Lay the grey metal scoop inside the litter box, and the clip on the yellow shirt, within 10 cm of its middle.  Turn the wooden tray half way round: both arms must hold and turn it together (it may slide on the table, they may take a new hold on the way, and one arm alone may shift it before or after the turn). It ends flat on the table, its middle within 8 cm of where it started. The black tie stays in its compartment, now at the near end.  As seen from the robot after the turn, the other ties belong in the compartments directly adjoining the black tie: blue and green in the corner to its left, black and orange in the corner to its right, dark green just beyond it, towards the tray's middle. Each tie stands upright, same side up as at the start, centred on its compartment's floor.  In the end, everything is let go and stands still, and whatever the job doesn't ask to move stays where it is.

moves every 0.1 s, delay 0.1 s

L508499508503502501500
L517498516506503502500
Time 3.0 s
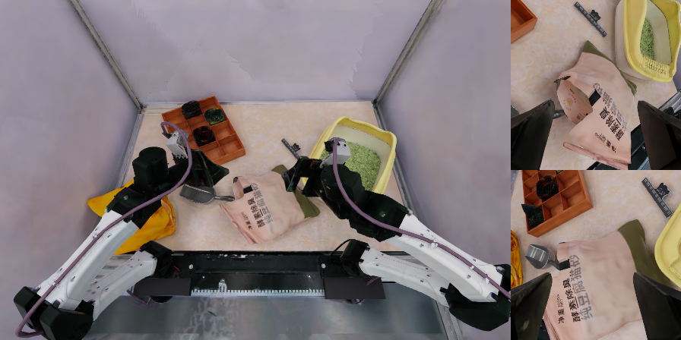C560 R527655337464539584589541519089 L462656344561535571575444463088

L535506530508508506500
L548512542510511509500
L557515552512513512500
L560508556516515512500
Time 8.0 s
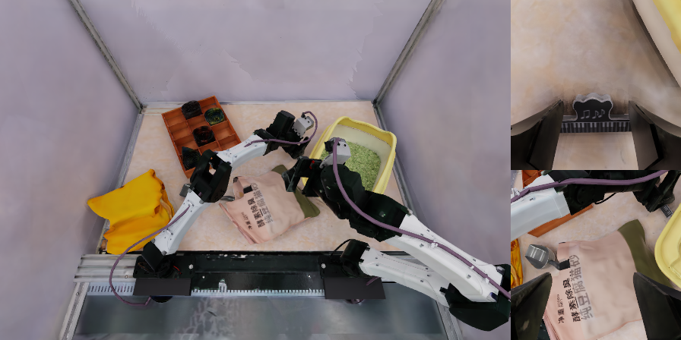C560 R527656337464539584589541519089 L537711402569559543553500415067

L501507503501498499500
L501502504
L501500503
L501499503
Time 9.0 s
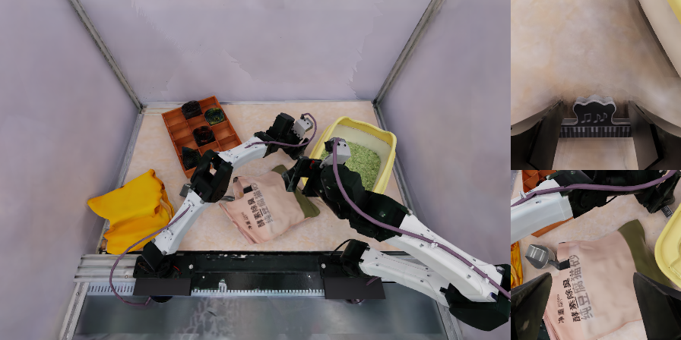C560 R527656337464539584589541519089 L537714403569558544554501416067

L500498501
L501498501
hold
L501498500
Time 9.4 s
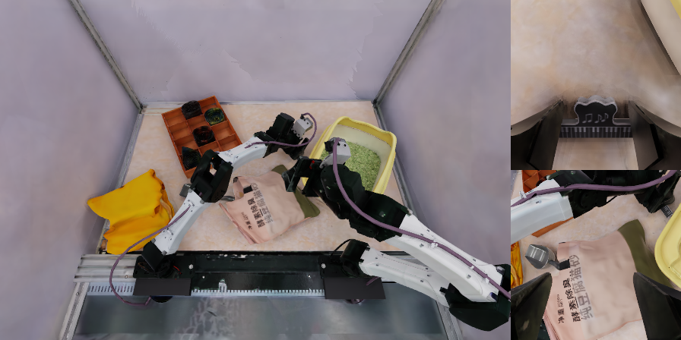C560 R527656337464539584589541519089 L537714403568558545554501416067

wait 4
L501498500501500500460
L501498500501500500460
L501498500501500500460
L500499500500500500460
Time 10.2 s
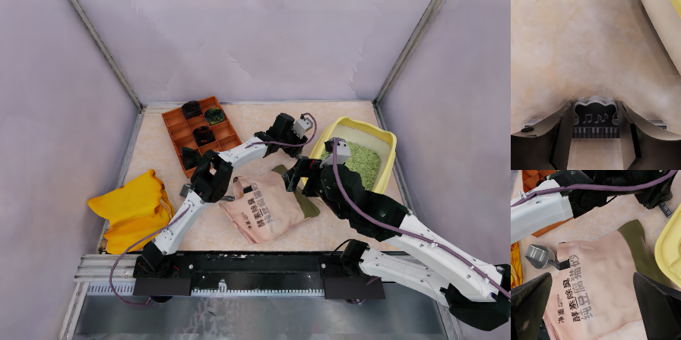C560 R527656337464539584589541519089 L537714403568558545554501416042

L500499500500500500460
L500499500500500500460
L498496498499500501490
L496493496497500502490
L496478495497500503490
L495464495497500503490
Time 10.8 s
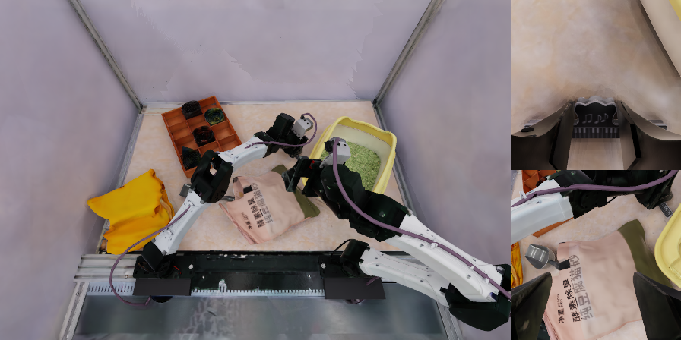C560 R527656337464539584589541519089 L537714403568559545554501416042

L497452497
L499446499501500500490
L501450501502500498490
L501458501503500498490
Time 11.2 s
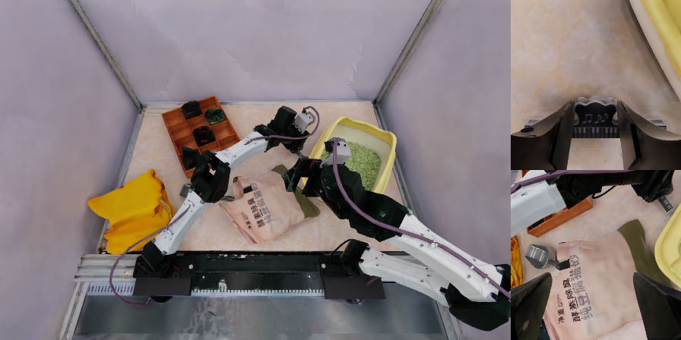C560 R527656337464539584589541519089 L537706403567560544555500416042

L500466500
L500471500
L500475499
L499476499
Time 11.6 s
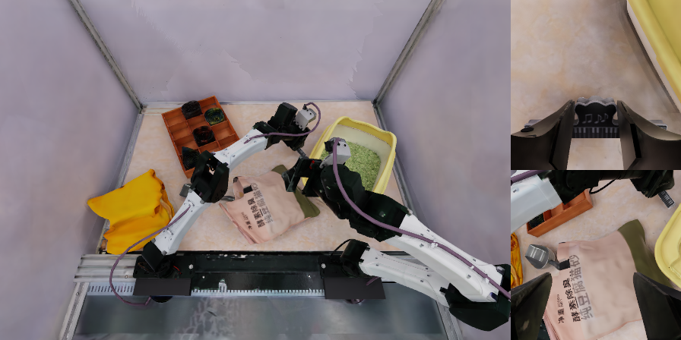C560 R527656337464539584589541519089 L538702404567559544555501416042

L500475500
L500475500
L500474500502501498490
L501477500502501498490
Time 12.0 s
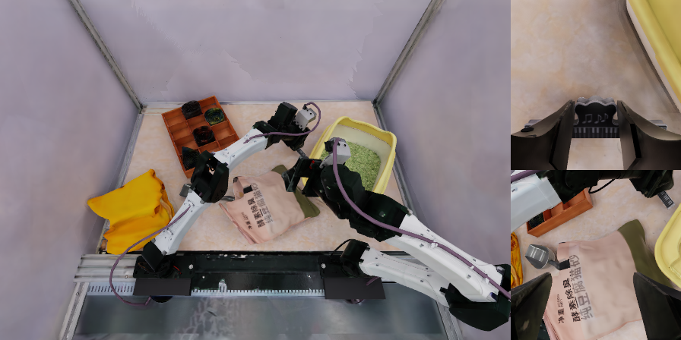C560 R527656337464539584589541519089 L537702403567560544555501416042

L501481500
L501486500
L500494500
hold
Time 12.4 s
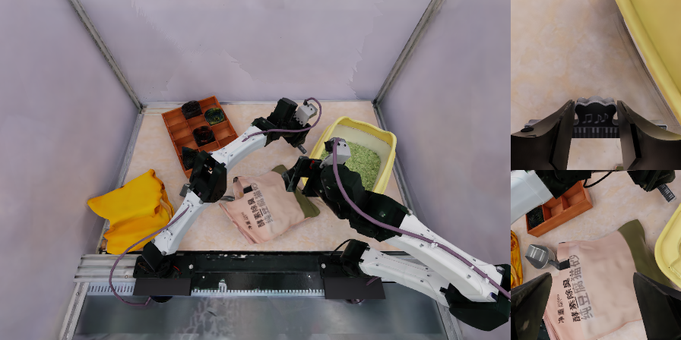C560 R527656337464539584589541519089 L538696404568558545555501416042

L500506500
L500507499
L500506500
L500506500
L500506500
L501506500
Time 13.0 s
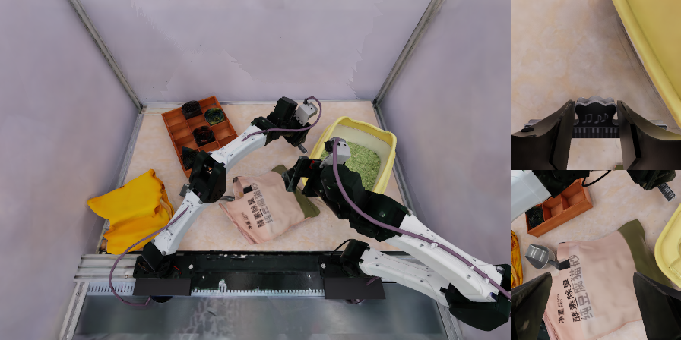C560 R527656337464539584589541519089 L538695403568558545554501416042

L501506500
L500506500
L500507500
L499508500
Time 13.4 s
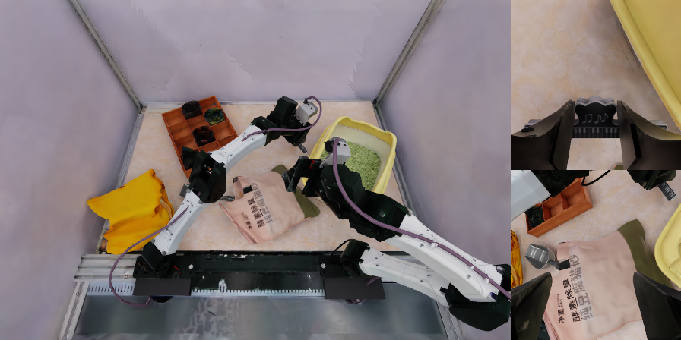C560 R527656337464539584589541519089 L538694403569557545554501416042

L500508500
L494498498500497500490
L488489496500495500490
L470470491499490500490
L457438489502485498490
L443420487505480495490
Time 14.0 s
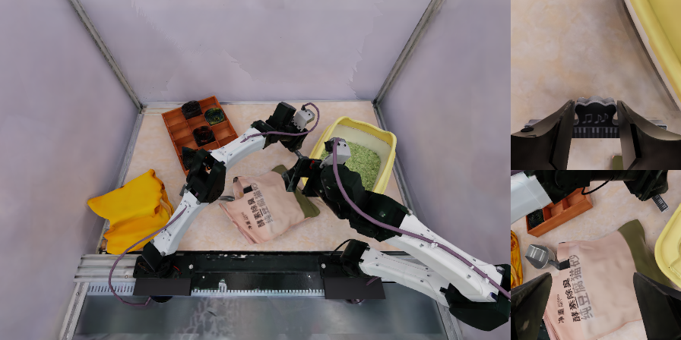C560 R527656337464539584589541519089 L533700399564564542556499417042

L433416490508477492490
L421441489506475493490
L413471489502474495490
L408496486498474498490
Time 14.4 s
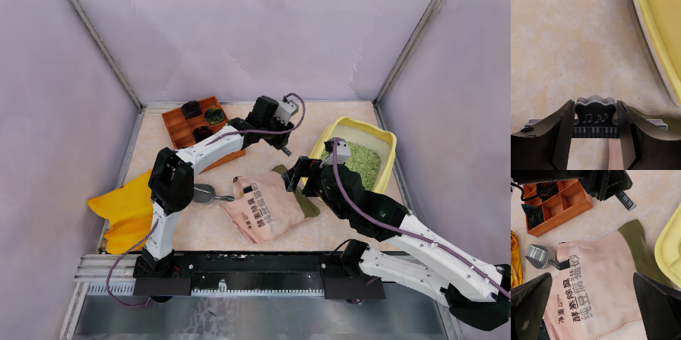C560 R527656337464539584589541519089 L515680390559560553567500426042

L409505481496475500490
L410501479497476500490
L412494477498476499490
L412492477499476498490
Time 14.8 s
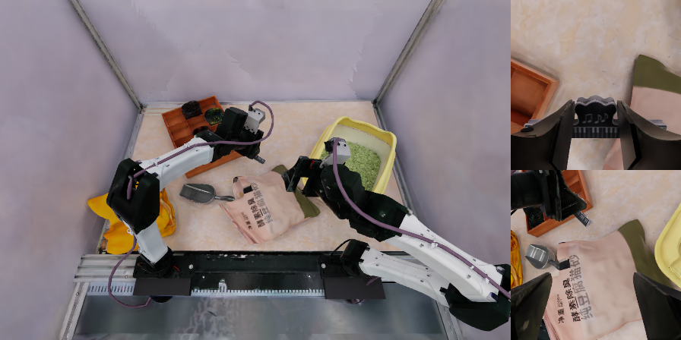C560 R527656337464539584589541519089 L487683381546566560581498441042

L411496475498476499490
L410502472497476500490
L410507469495477501490
L411511466493477502490
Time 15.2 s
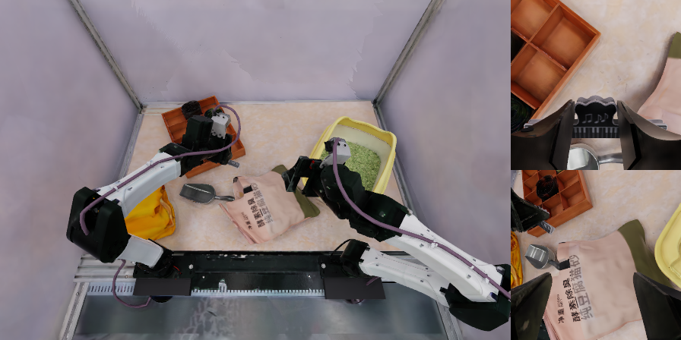C560 R527656337464539584589541519089 L461679373534565568591496459042

L412512464492478501490
L413514462491479501490
L415516460491480501490
L419516459491482500490
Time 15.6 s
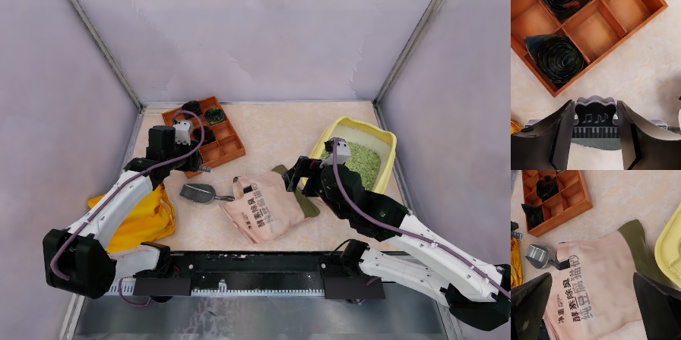C560 R527656337464539584589541519089 L433678365517566573598495482042

L423517458491484500490
L424516459491485499490
L426515461492487499490
L426517464493488499490
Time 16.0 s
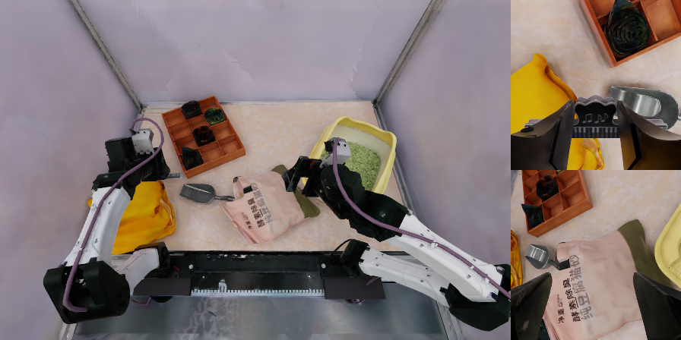C560 R527656337464539584589541519089 L406678356500568573600494505042

L428519467495489500490
L443527475497492500490
L458535482498495499490
L481538490
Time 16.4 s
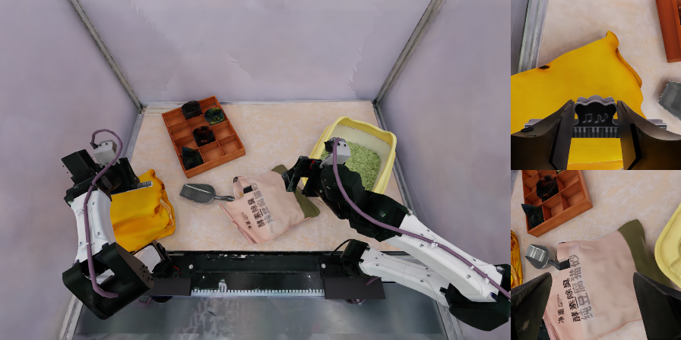C560 R527656337464539584589541519089 L381681346487571570597496523042

L493537494499502498490
L501528496499502498490
L502522496499501498490
L501515495
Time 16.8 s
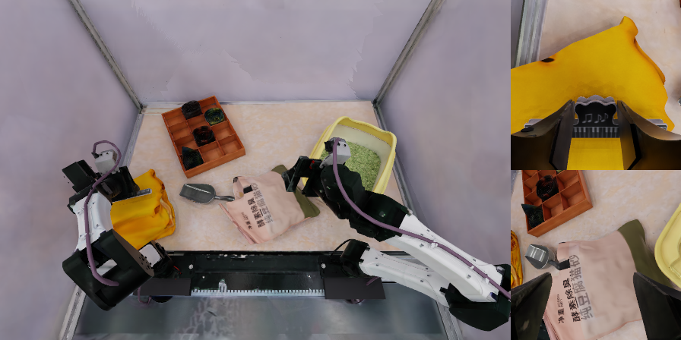C560 R527656337464539584589541519089 L379690344489572568597494522042

L501513495
L501511495
L501511495498499498490
L501511495498499497490
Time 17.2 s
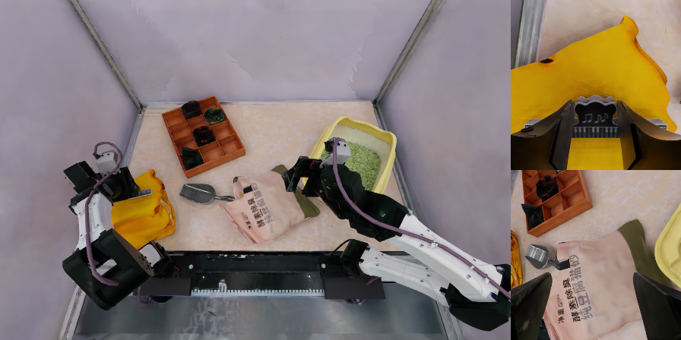C560 R527656337464539584589541519089 L379691344489572569598495521042

L501511495498499497490
L501510495498499497490
L501507497
L501502499
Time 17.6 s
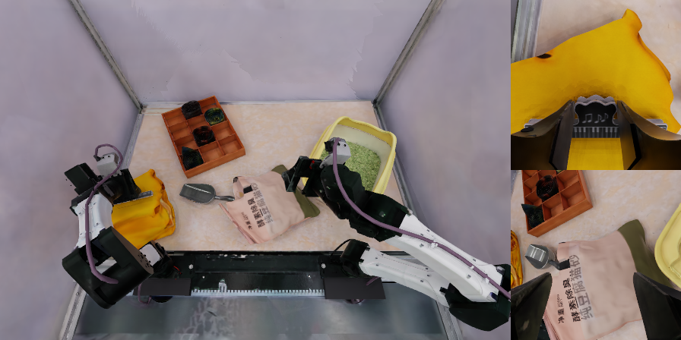C560 R527656337464539584589541519089 L379693343490573568597493522042

hold
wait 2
L500500500500500500521
L500500500500500500521
L500500500500500500521
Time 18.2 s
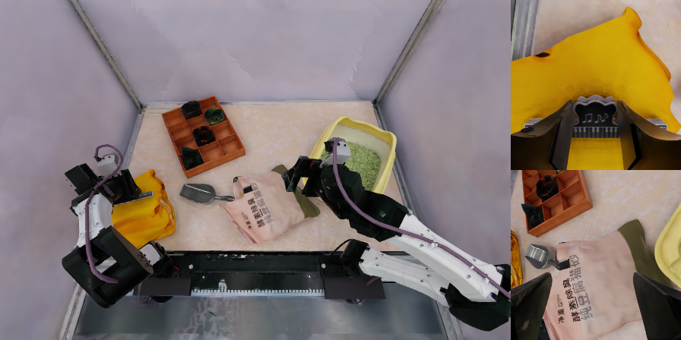C560 R527656337464539584589541519089 L379694343490573567597493522051

hold
hold
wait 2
R488501502499495499500 L502497496498500499500
R476501504499490499500 L505494494497500498500
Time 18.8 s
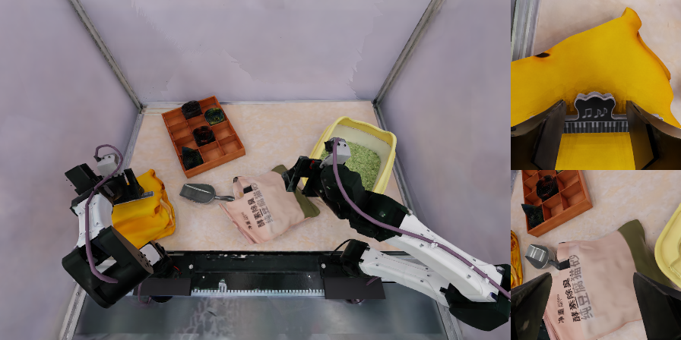C560 R527656337463540584589541519089 L379694343490573568597493522062

R452508506496479495500 L506482494497500498500
R432510508494469492500 L505468497497500498500
R418511508491462491500 L515468519490498498496
R412511505490458491500 L525475540483496498500
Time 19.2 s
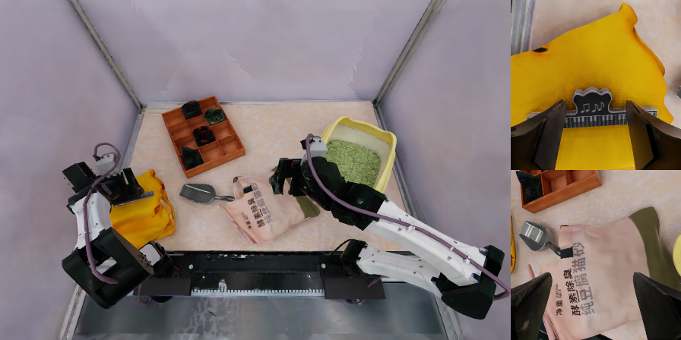C560 R515663339454552572589534531089 L380690343491575566597491523062

R413510502489455491500 L538492557475493496492
R415507499489454492500 L538503557470487496494
R415506499489453493500 L532507553468482498491
R417512496488453491500 L529500553470481501494
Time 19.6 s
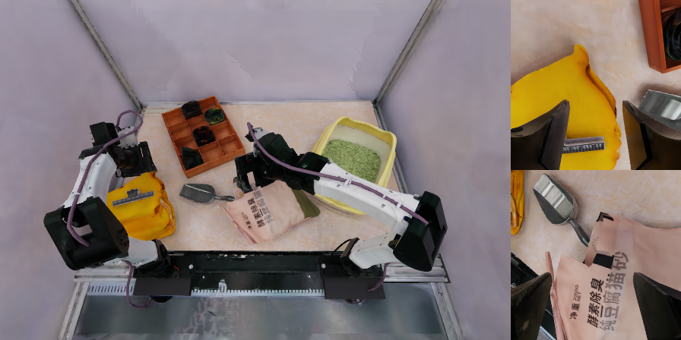C560 R487671344440568542575530559089 L392688364498587549598491520054

R427522493488453490500 L529501552471481501491
R435529488487452489500 L532507547469482501494
R455536482489456488500 L528518528470485500493
R471538479490460488500 L523526513471487499500
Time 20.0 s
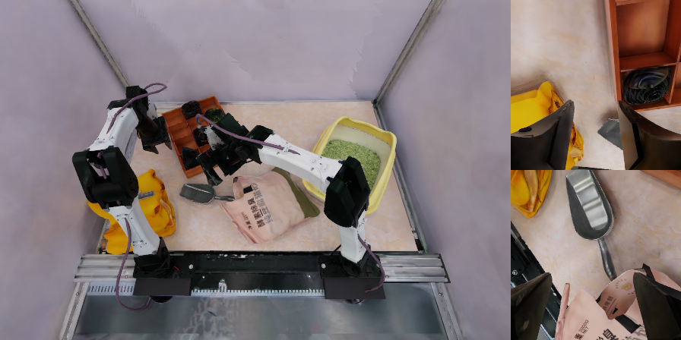C560 R460679350437577509549531581089 L402690389496596527595495532044

R486530479494469492500 L513523497478489500500
R491517484497475496500 L506514497485491501500
R497503486498484499500 L503503493491494502500
R498494488499489501500 L503494493495497503500
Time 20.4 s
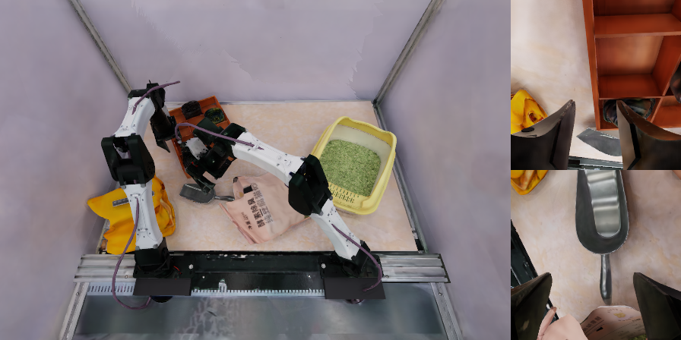C560 R452691349444582489529532590089 L406701394498600509591498540041

R500492488498493501500 L503493492496498503500
R500493488498494501500 L502493492497499503500
R498493489498495502500 L502493493497499503500
R498493490498496502500 L502493493497499503500
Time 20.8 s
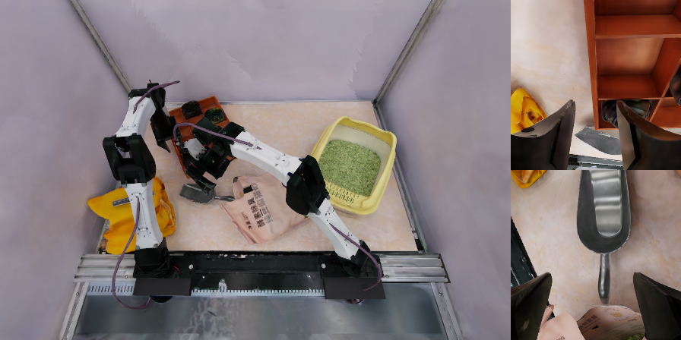C560 R452691349445583486525532592089 L406701394498600508591499542041

R498494491498497502500 L501493494498499503500
R498494494 L500495497499499503500
R499494497 L501497498
R500495500 L500497499
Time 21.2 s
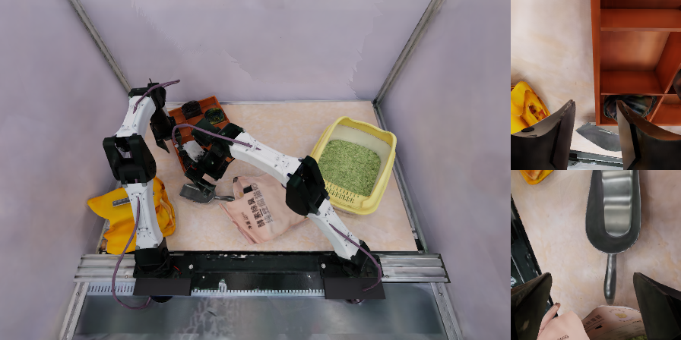C560 R451690346445582483522534592089 L406700393496600505590501543041

R500497501 L500497501
R500497501 L499498501
R501498501 L499498501
R500498501 L499498501
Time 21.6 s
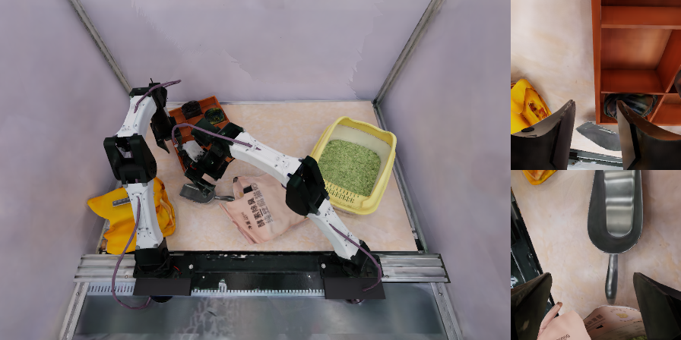C560 R451690346445581482521534592089 L406699392495600505590503543041

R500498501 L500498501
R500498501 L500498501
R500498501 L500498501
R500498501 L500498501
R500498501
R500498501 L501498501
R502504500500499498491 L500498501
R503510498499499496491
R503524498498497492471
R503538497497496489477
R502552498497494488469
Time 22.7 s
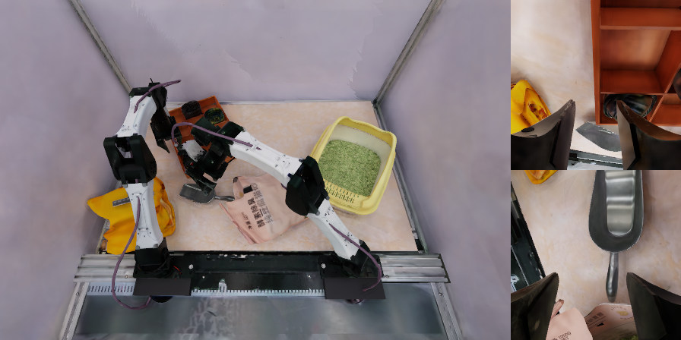C560 R451689346445581482521534592066 L406699393495600505590502543041

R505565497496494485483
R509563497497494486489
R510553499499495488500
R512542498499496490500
